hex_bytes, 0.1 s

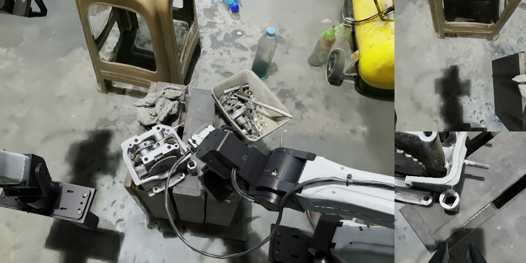R 21 632 225, -38 84 40, 72 0 69, 16. L -341 411 467, 11 89 44, 98 -2 -21, 98. Camera 720, -1 89 45, 100 1 0

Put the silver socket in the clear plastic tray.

800800800800800800D78800800800800800800000
